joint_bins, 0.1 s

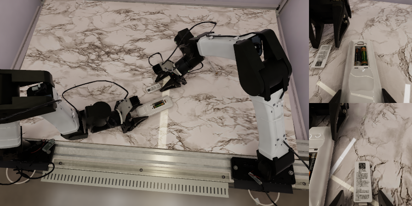R joints 34 134 91 -42 -53 -81, 291 -46 15, -40 69 -60, 88 47 -4, 45. L joints -70 119 28 70 -7 -4, 174 12 13, 45 -81 -36, -87 -49 1, 51. Camera -104 -57 716, 41 4 -91, 8 -100 0

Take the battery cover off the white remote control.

130 118 118 140 134 144 231 128 128 128 128 128 128 28
